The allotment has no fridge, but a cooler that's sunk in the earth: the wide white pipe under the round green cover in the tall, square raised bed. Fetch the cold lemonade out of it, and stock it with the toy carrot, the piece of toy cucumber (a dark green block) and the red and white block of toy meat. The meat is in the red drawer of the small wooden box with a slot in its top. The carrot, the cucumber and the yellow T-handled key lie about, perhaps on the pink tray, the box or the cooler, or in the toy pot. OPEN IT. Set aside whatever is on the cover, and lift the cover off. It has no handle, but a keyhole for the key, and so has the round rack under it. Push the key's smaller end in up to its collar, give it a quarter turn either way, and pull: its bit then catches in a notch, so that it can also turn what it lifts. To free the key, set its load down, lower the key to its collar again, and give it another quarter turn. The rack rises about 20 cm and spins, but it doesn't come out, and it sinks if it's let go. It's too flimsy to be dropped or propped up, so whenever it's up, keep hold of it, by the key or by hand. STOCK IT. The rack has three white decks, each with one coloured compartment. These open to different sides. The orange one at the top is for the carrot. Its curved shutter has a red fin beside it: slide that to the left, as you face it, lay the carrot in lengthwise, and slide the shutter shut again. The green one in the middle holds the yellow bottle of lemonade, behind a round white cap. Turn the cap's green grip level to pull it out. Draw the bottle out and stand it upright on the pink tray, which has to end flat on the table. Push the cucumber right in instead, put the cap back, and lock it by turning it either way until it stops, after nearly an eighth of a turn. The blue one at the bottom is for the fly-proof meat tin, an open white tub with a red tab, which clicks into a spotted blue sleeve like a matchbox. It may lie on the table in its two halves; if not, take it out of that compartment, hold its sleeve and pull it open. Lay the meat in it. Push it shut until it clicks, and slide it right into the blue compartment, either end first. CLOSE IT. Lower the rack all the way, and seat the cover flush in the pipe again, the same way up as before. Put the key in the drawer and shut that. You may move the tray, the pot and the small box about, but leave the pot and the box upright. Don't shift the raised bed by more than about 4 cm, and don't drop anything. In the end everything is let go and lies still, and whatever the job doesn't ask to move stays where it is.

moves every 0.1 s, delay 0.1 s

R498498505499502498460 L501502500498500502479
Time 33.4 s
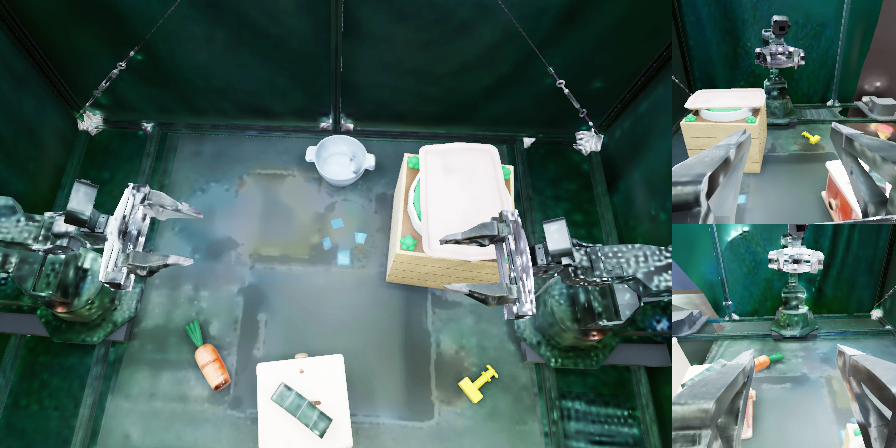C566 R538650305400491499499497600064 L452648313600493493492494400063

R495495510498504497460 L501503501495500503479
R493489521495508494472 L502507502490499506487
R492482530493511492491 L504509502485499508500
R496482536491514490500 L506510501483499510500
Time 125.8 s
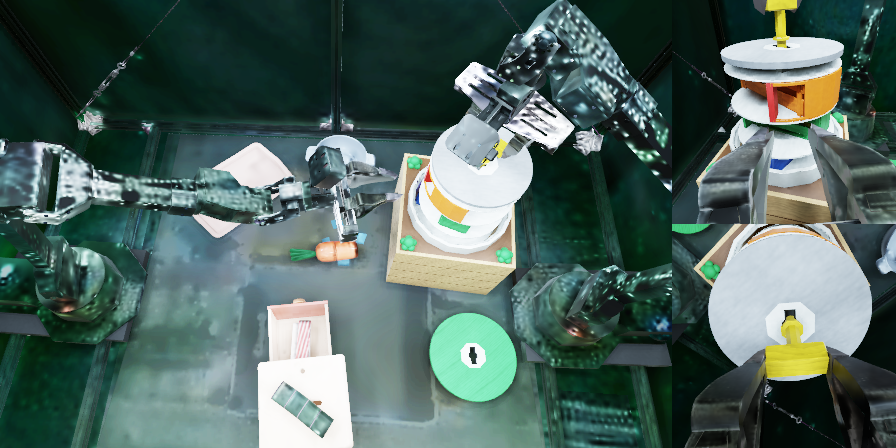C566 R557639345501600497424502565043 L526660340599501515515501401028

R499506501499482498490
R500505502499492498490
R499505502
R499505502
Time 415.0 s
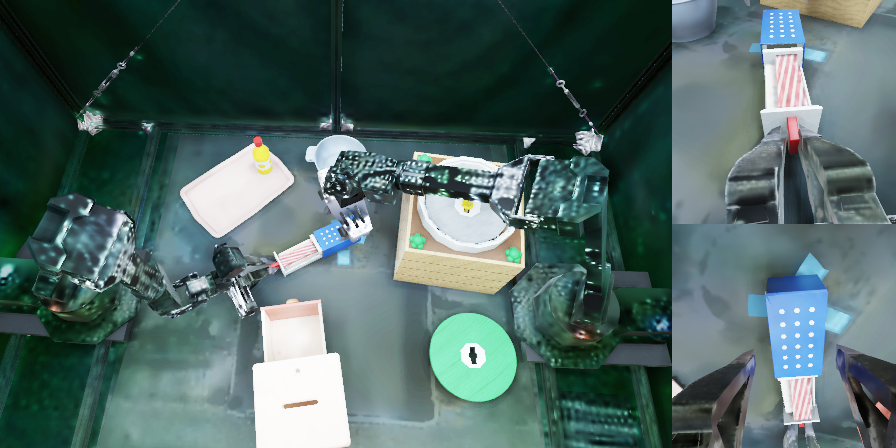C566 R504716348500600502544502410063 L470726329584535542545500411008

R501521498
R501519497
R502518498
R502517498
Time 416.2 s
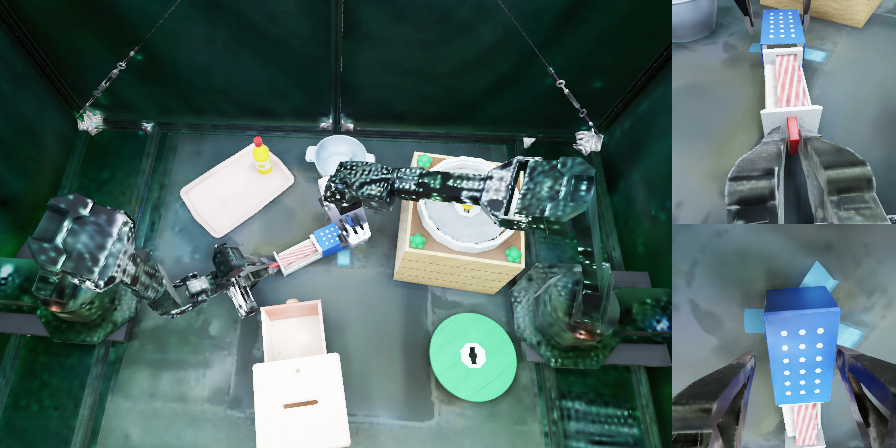C566 R504724348500600502544502410063 L470726329584535542545500411008

R501505499
R501503499500500499460
R500502499500500499460
R500501499500500499460
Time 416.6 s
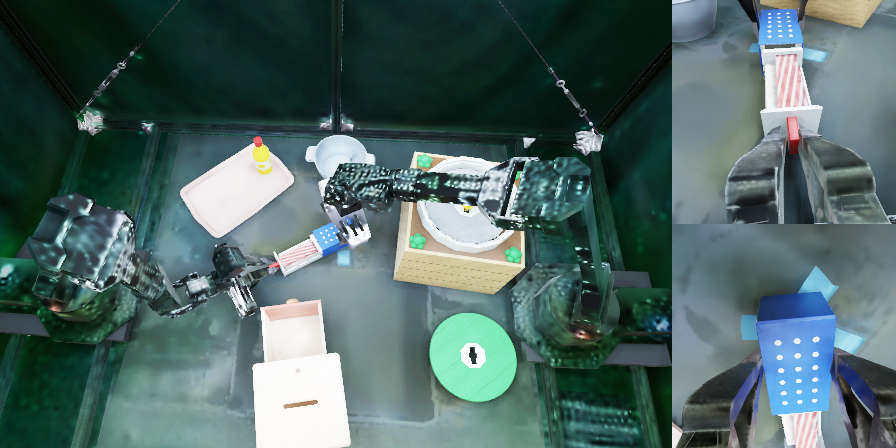C566 R504725348501600501543501410048 L470726329584535542545500411008

R500501499500500499460
R499501499500499500460
R500501499500499500460
hold
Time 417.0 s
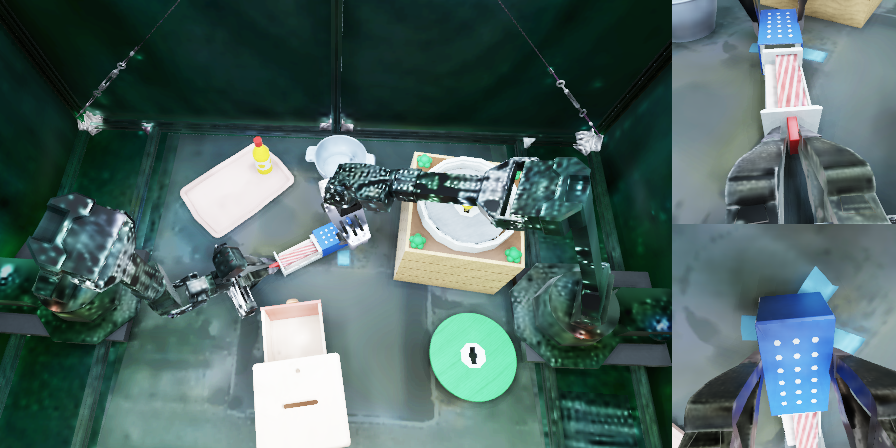C566 R504725347502600501543501410048 L470726329584535542545500411008

hold
R500502499
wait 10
L499499500
L499498500500501502493
L498496499498501503493
L497494500497501505493
L496493501497501506493
L494493503497501506493
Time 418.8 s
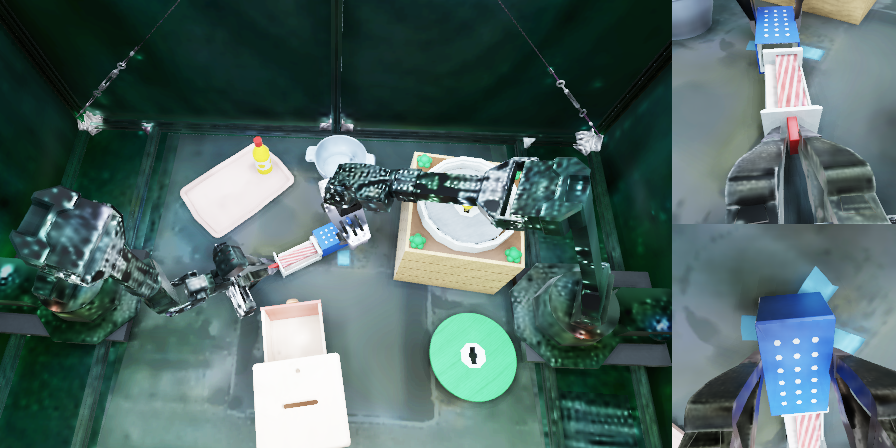C566 R504725347502600501543501410048 L470725329583539540544499410008

L495493503497501505493
L495494502497501505493
L497496503498500504493
L498498503
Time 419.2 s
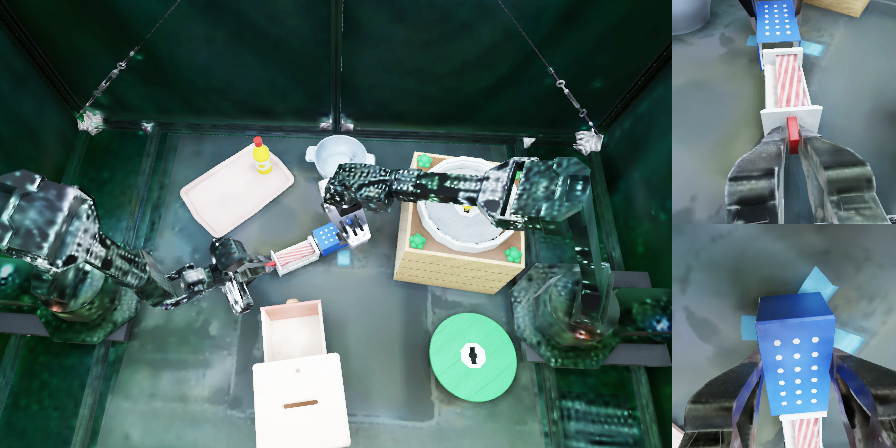C566 R504725347502600501543501410048 L469723329580546538543499410008

L498499503
L498499502
L499498502
L499499502
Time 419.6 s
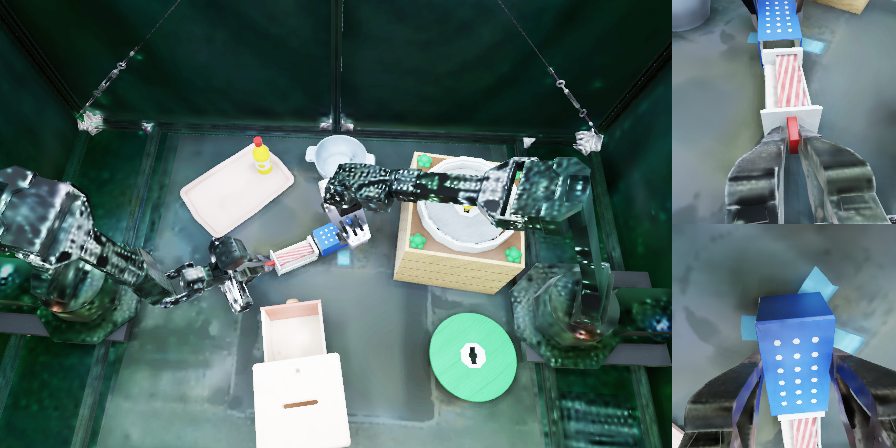C566 R504725347502600501543501410048 L468723329580547538543499410008

L499499502
hold
hold
hold
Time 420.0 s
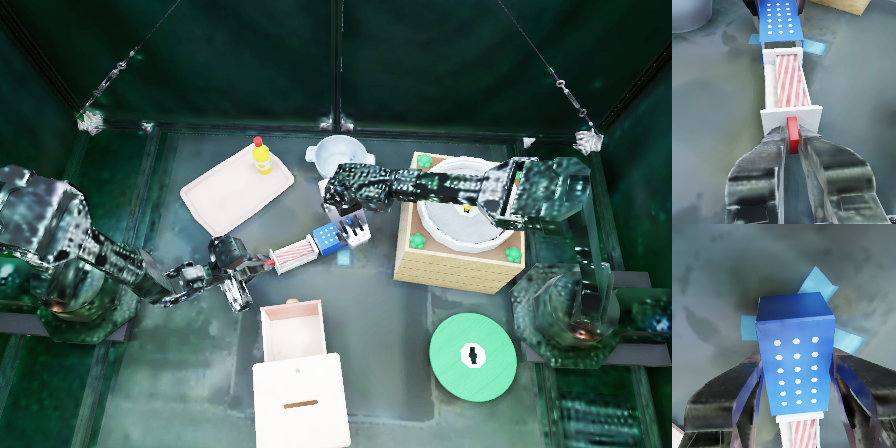C566 R504725347502600501543501410048 L468723330580547538543499410008

hold
L501500501
hold
L501501501
L503500501
L503500501499501500493
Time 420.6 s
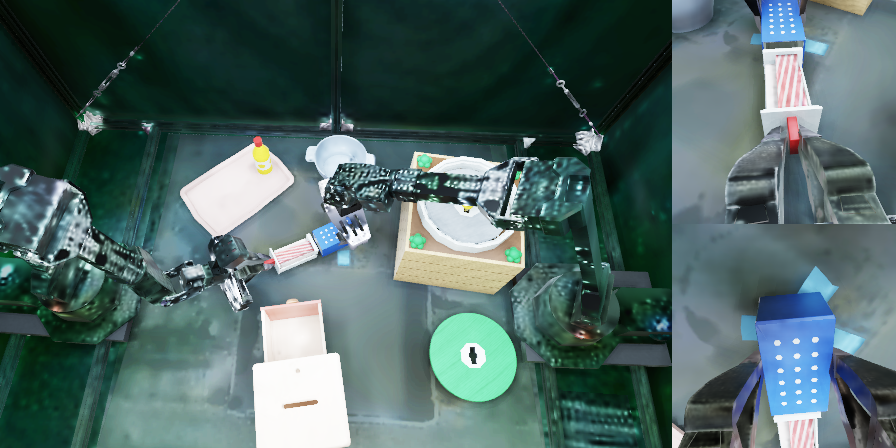C566 R504725347502600501543501410048 L468723330580547538543500410008

L503500501
L504500502
L505499501
L505500502
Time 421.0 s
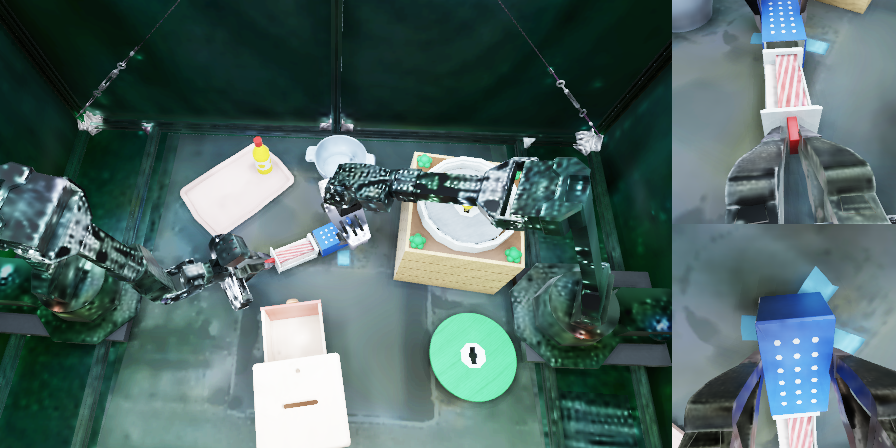C566 R504725347502600501543501410048 L468723331579548537543500410008

L505500501
L505499501
L505500501
L505499500
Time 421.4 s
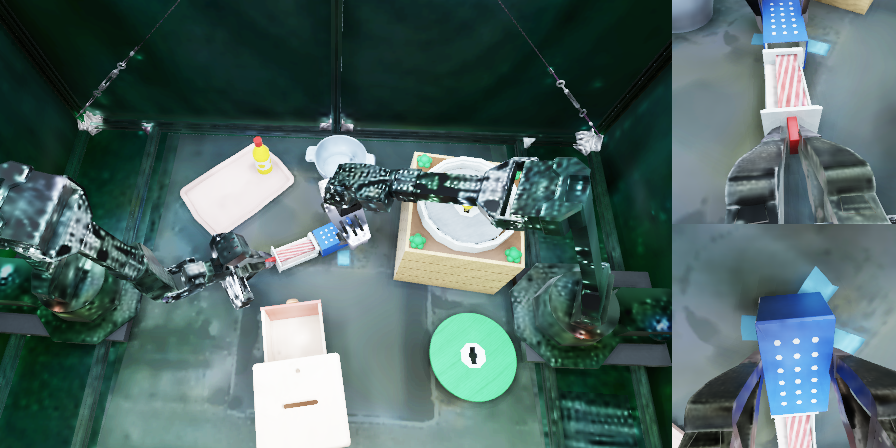C566 R504725347502600501543501410048 L469723331579548537543499410008

L504499500
L504499500
L504498500
L504498500
L504497499
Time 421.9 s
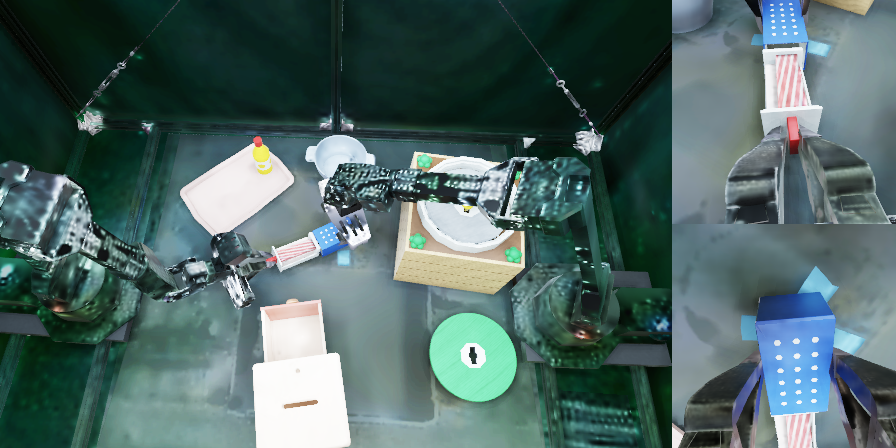C566 R504725347502600502543501410048 L469723331579548537543499410008

L503495499
L502495500
L503495500
L503495500
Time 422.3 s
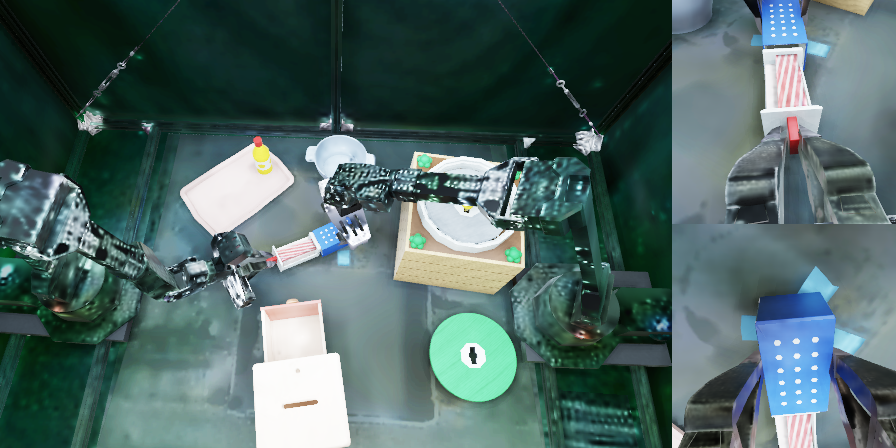C566 R504725347502600502543501410048 L469723331579549537543499410008

L503496500
L502496500
L501498500
L501498501
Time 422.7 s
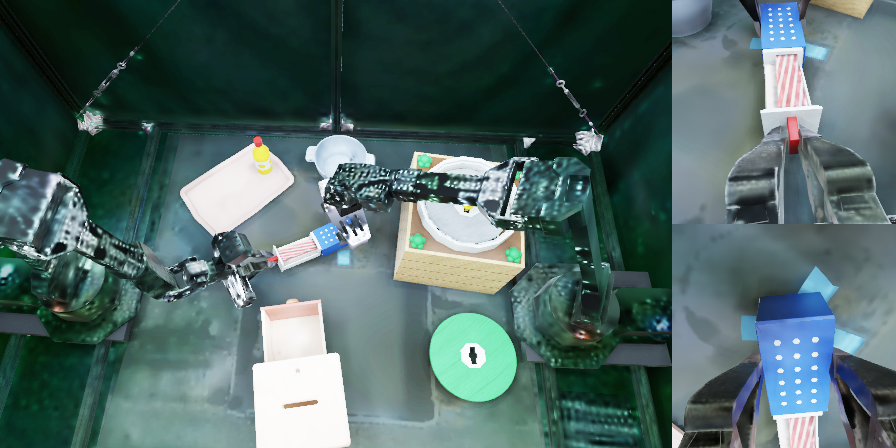C566 R504725347502600502543501410048 L470722331579548537542499409008

L502499501500500499493
L502500501
L503501501501500498493
L503502502
L503501502501500497493
L504501503
L504500503
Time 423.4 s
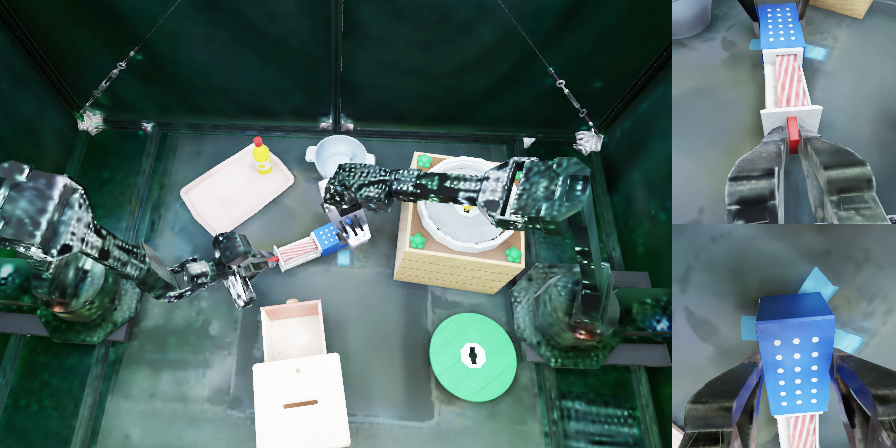C566 R504725348502600502543501410048 L470722331580547537542499409008

L504500502
L502500502
L502500502
L502500501
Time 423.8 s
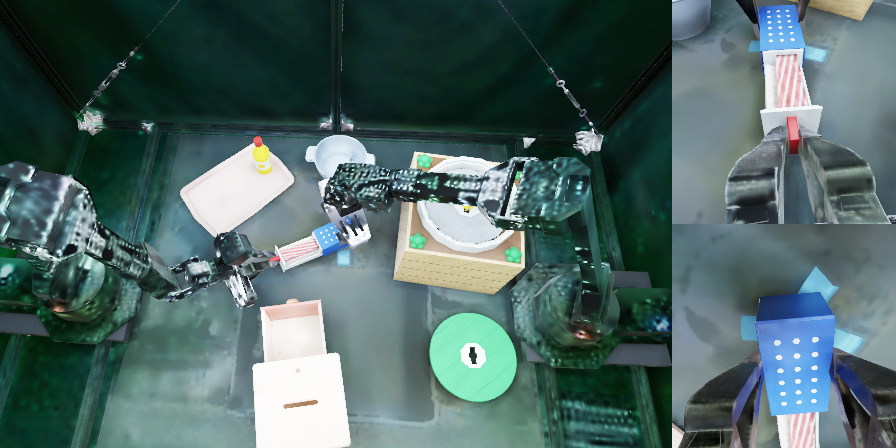C566 R504725348502600502543501410048 L471723331581546537542499409008

L502499502
L501499501
hold
hold
hold
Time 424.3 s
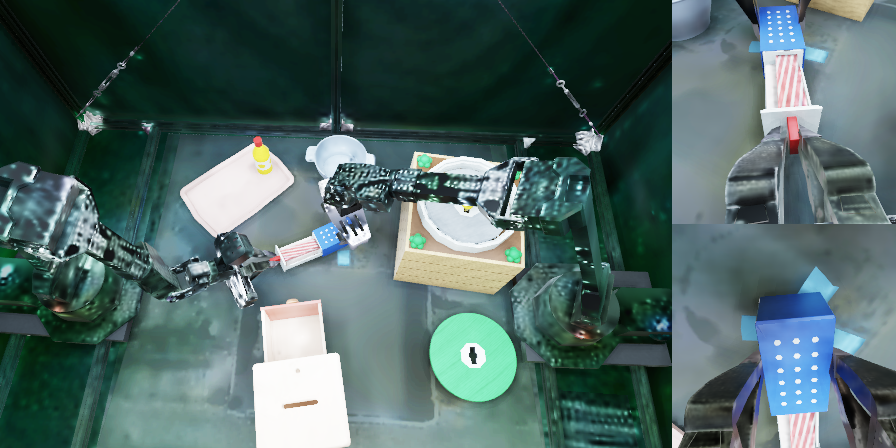C566 R505725348502600502543501410048 L471723331581546537542499409008

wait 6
L499500500
L496500498500499501493
L494500496499500502493
L493500494
L492500494499501503493
L492501494500501503493
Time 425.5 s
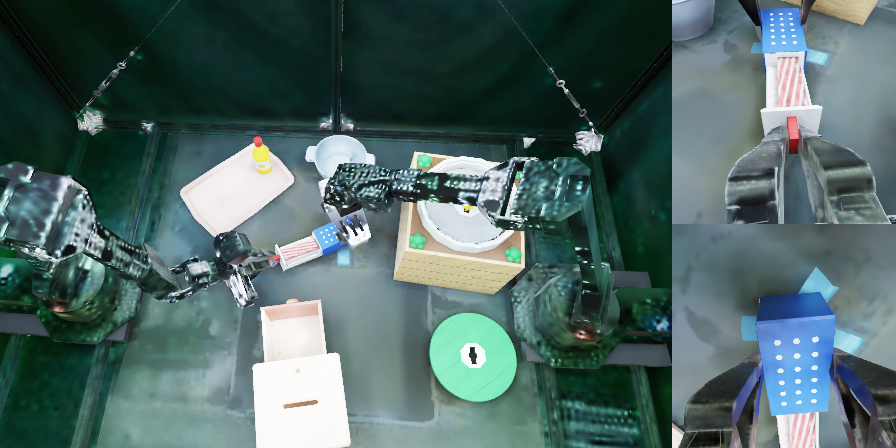C566 R505725348502600502543501410048 L471722332581546538543498410008

L492503494500501503493
L494503494500502503493
L494503494500502503493
L494503495500502503493
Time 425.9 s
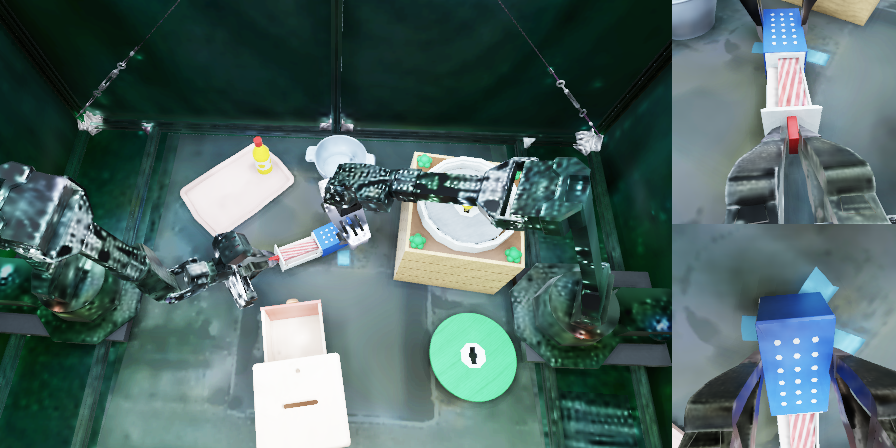C566 R505725348502600502543501410048 L470722331580546538544498410008

L494504495500502503493
L495503496
L497503497
L499502497
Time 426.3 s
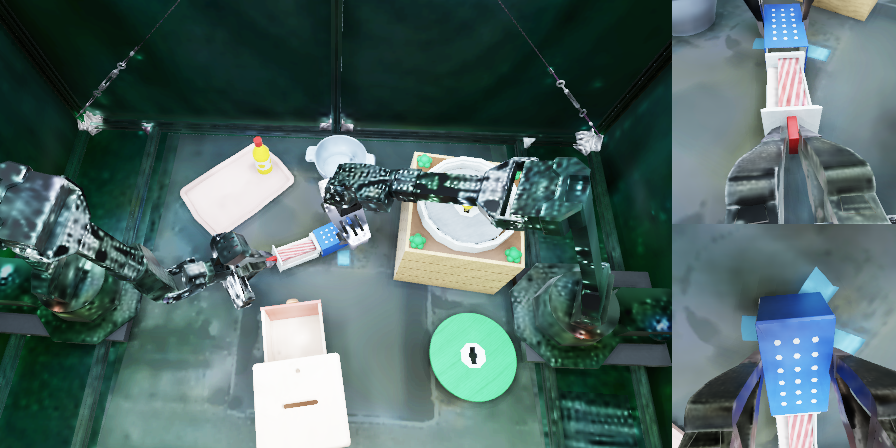C566 R505725348502600502544501410048 L469722331580547538544499410008

L499502498
L499501498
hold
hold
hold
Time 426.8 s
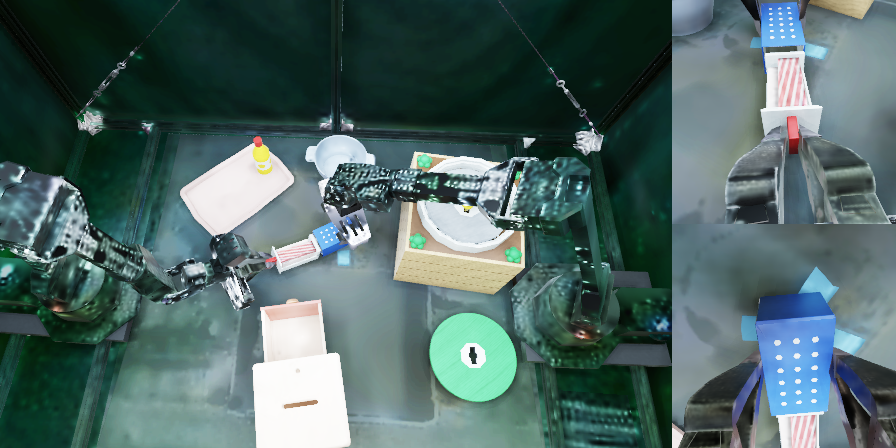C566 R505725348502600502544501410048 L469722330580547538543499410008

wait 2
L500501500
L500502501
L501502501
L501501502
L502503501
L503502502500500499493
L503502502
L504501503
L503502503500498499493
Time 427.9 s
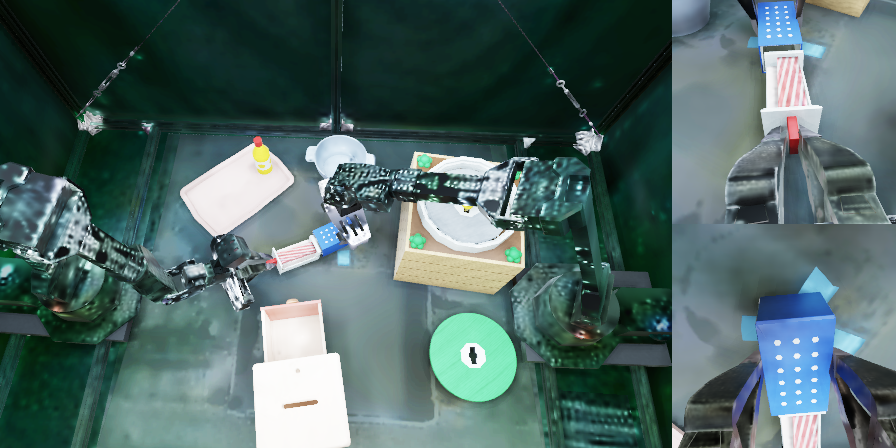C566 R505725348502600502544501410048 L469722330580547537542500409008

L503501503
L503501503
L503500503
L503500503
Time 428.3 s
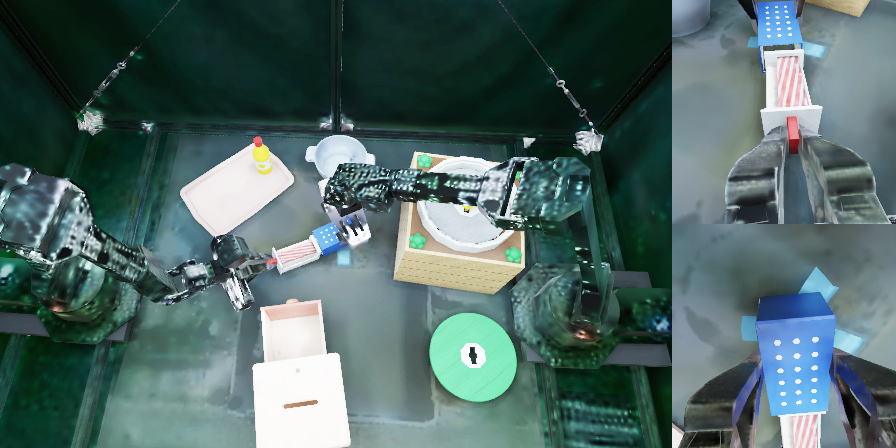C566 R505725348502600502544501410048 L469723330580547537542500409008

L503499503
L502498502
L501497502
L501496502
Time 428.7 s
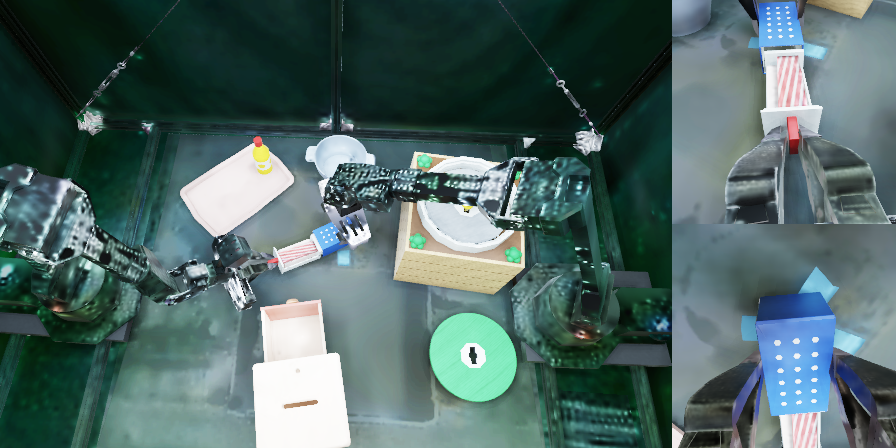C566 R505725348502600502544501410048 L470723330580547538543499410008

L501495501
L501495502
L501495502
L501495501
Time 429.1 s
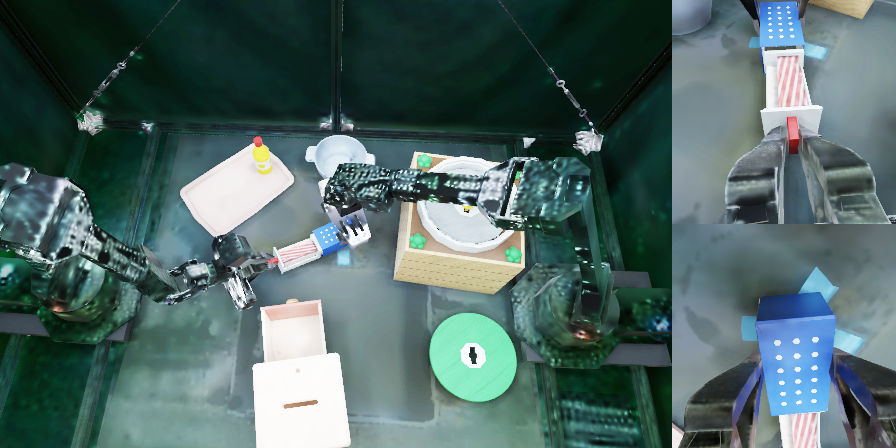C566 R505725348502600502544501410048 L470723330580547538543499410008

L501496502
L501496502
L502496501
L502496501502501499493
L502498500
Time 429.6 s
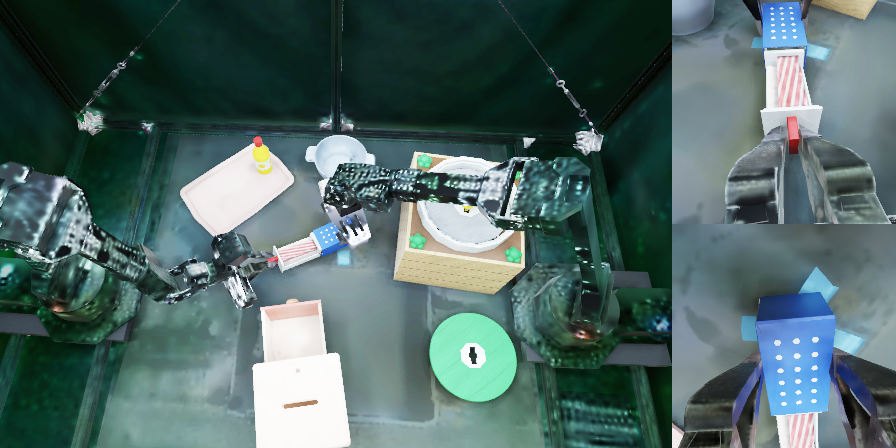C566 R505725348502600502544501410048 L470722331579547538544499410008

L503499501502500498493
L504500501501500497493
L504501502
L504501501
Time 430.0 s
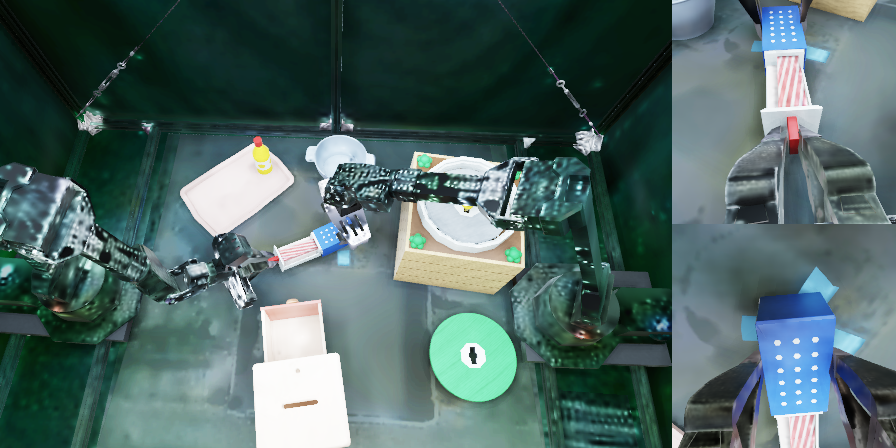C566 R505725348502600502544501410048 L470722331580546538543500410008

L504501501501500498493
L503501501
L503500501
L503500500
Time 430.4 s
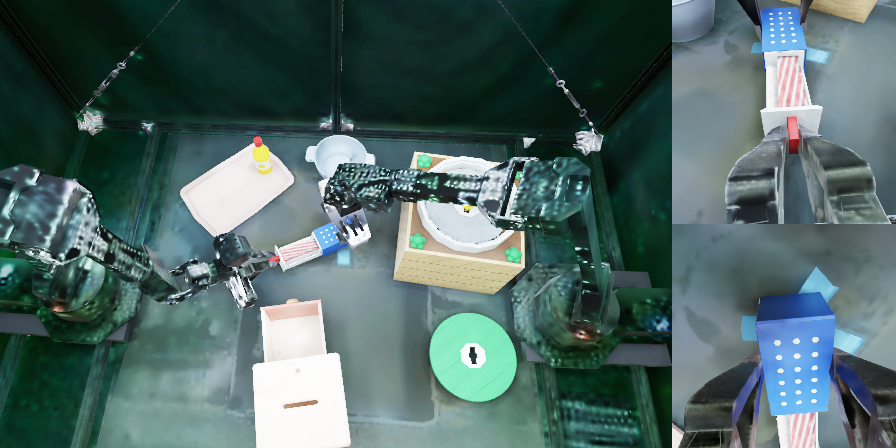C566 R505725348502600502544501410048 L471723331581545539543500410008

hold
hold
hold
hold
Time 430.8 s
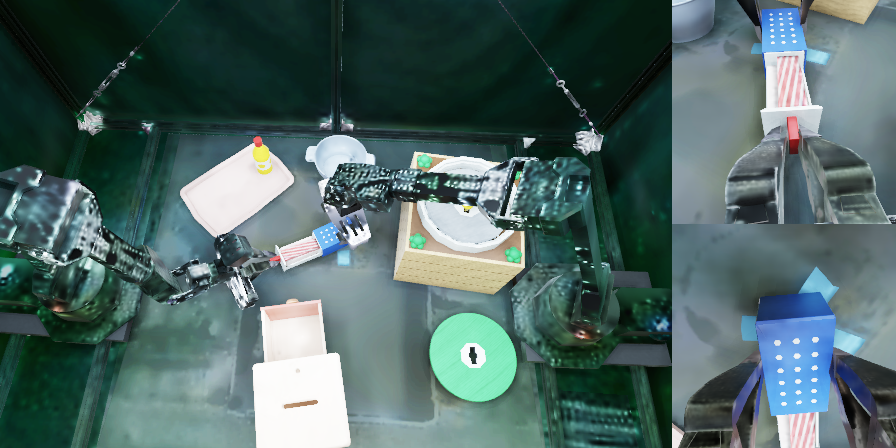C566 R505725348502600502544501410048 L471723331581544539543500410008

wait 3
L501500500500500499493
L501501500501500498493
L501501501502500497493
L501502501502500496493
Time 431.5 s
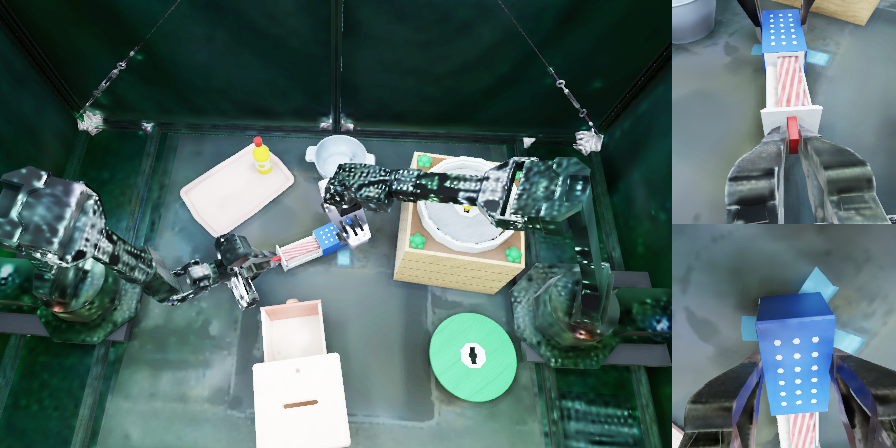C566 R505725348502600502544501410048 L471723332581543539544500410008

L501503500502500496493
L501503500502500495493
L501503501502500496493
L503502501502500496493
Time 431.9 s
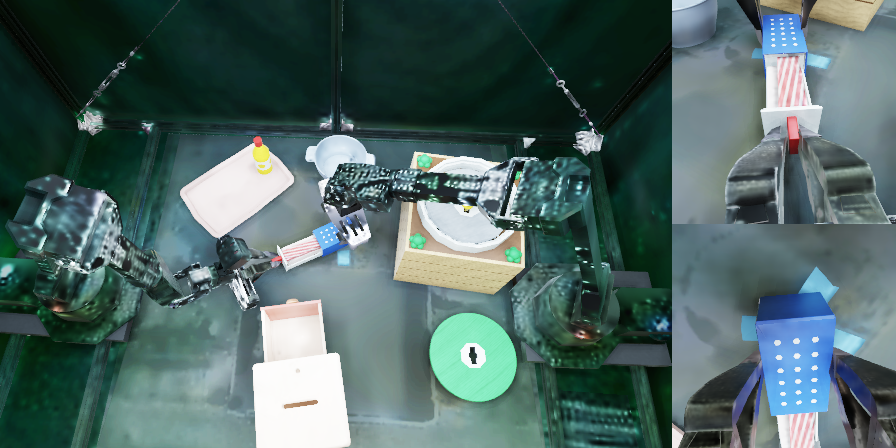C566 R505725348502600502544501410048 L472724332583538540544500410008

L504502502502500497493
L504502502502500497493
L504502502501500497493
L503503503501500498493
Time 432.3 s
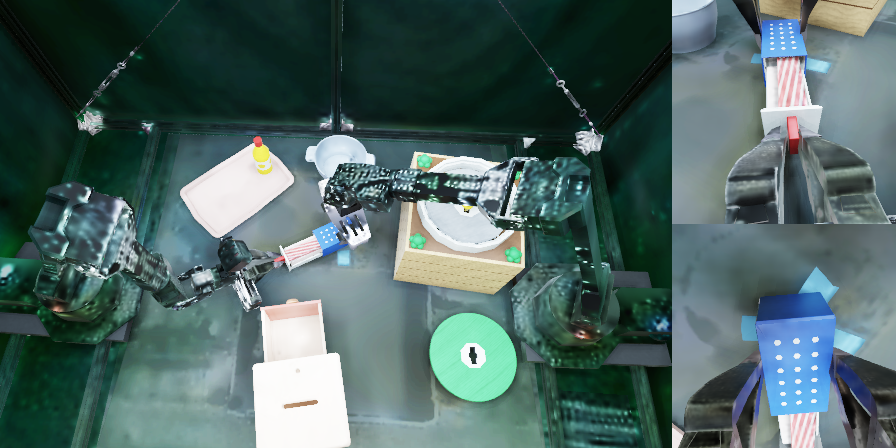C566 R505725348502600502544501410048 L473725332585533541544500410008

L502502502
L501501502
hold
hold
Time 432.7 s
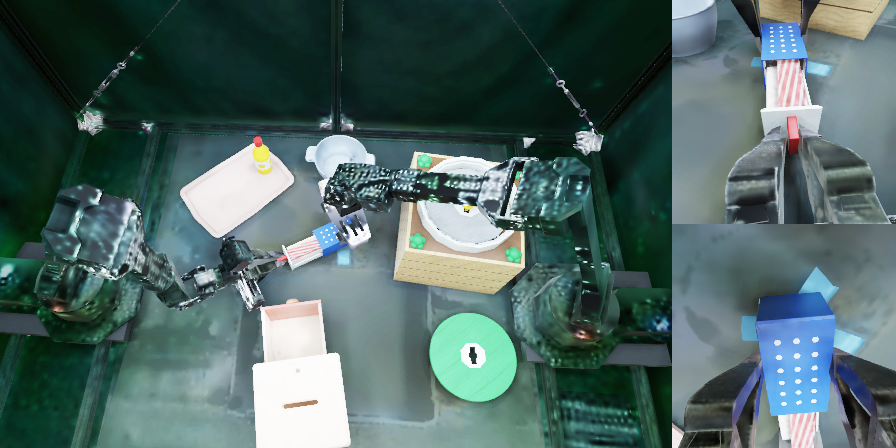C566 R505725348502600502544501410048 L474726333586531541544500410008

hold
hold
L498501500
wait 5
L500500500
L500501501
L503500502
L505501503
L507501505
L509500505
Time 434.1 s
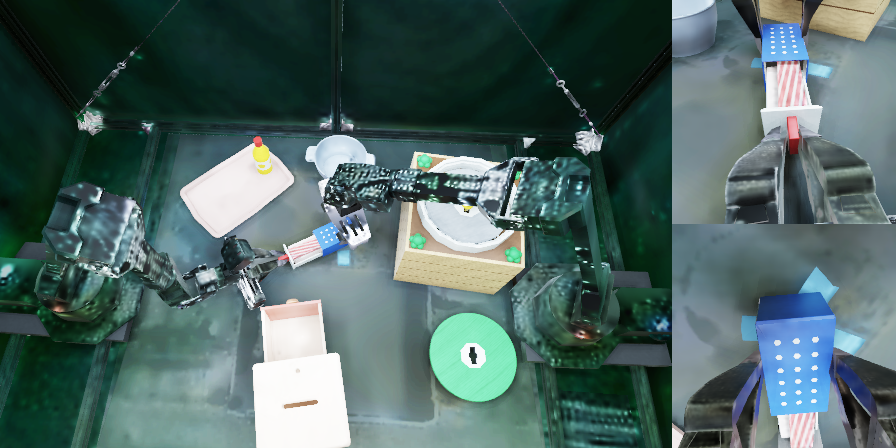C566 R505725348502600502544501410048 L475726333586531541544499410008

L510500506
L511500507
L512501507
L513500507
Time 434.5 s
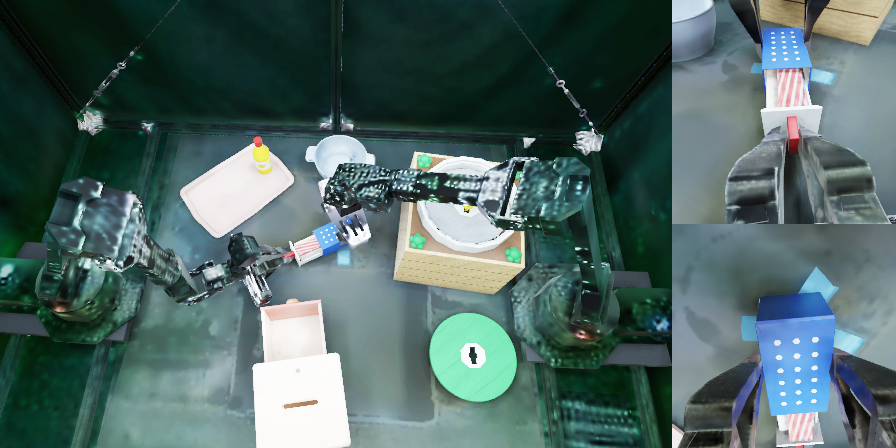C566 R505725348502600502544501410048 L479726335586531541544499410008

L512500508
R499500498 L512501508
L513501507
L513501507
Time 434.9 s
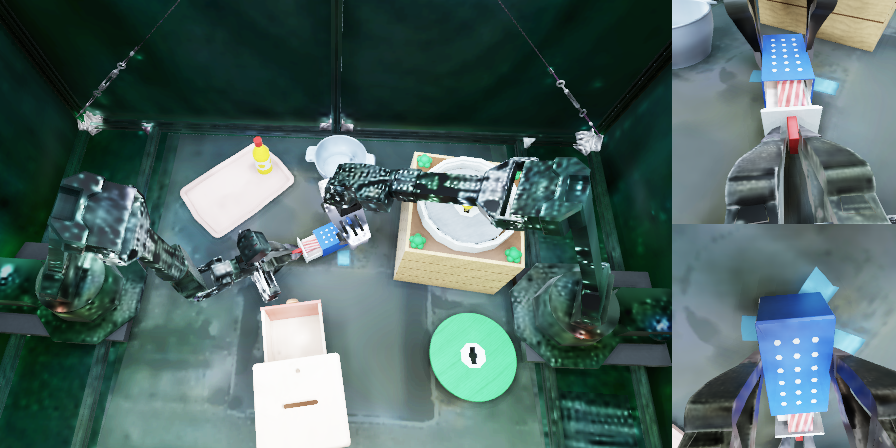C566 R505725348502600502544501410048 L482726337586532541544499410008

L512501507
L511500506
L508500505
L507501503
